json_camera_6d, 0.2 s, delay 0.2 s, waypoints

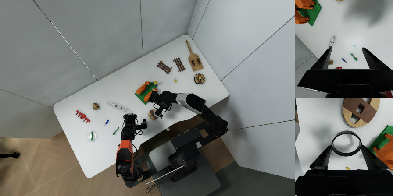R 110 58 1436, 0 22 97, -87 -48 11, 81. L -101 173 1346, 2 -10 99, 13 99 10, 87. Camera 1462, 0 -22 -98
{"right": {"position": [0.110, 0.058, 1.436], "rotation": [-0.497, 0.846, -0.194, -0.868, -0.483, 0.114], "gripper": 0.081}, "left": {"position": [-0.101, 0.173, 1.346], "rotation": [0.991, -0.127, -0.032, 0.130, 0.987, 0.100], "gripper": 0.087}}

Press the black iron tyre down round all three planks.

{"right": {"position": [0.079, 0.082, 1.427], "rotation": [-0.489, 0.851, -0.191, -0.872, -0.478, 0.106], "gripper": 0.041}, "left": {"position": [-0.117, 0.180, 1.335], "rotation": [0.968, -0.248, -0.033, 0.250, 0.958, 0.143], "gripper": 0.088}}
